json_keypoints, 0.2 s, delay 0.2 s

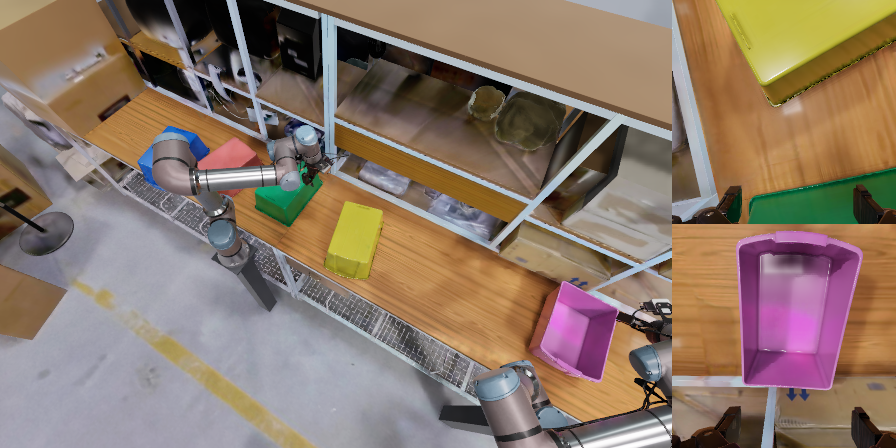R 376 -766 405, 45 1 -89, 0 100 1, 87. L 433 468 269, 12 -6 -99, -96 26 -13, 88. Camera -303 -58 1479, 41 25 -88, 51 -86 0
{"right": {"points": [321.5, -766.8, 511.4, 376.3, -819.1, 404.0, 375.8, -712.1, 405.0]}, "left": {"points": [418.4, 474.7, 388.0, 381.5, 481.9, 262.0, 484.4, 453.9, 276.2]}}

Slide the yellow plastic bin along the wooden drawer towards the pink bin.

{"right": {"points": [321.5, -766.8, 511.4, 376.3, -819.4, 404.1, 375.8, -711.8, 405.0]}, "left": {"points": [400.5, 386.0, 331.7, 350.1, 376.9, 210.6, 456.7, 391.6, 212.9]}}
